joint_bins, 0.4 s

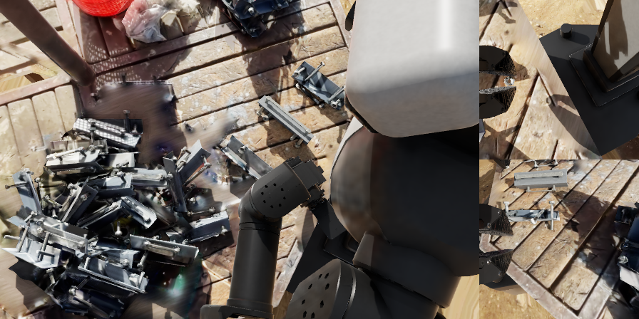R joints -28 -93 82 -105 -110 29 11, 157 -361 118, 4 50 -86, -18 -85 -50, 18. L joints -17 35 -73 -108 -78 -46 -62, 83 15 43, -14 -19 -97, 47 85 -23, 13. Camera 171 210 1165, 7 -15 -99, -90 -45 0

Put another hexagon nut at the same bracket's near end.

128 128 128 128 128 128 128 49 135 109 129 139 123 144 131 0
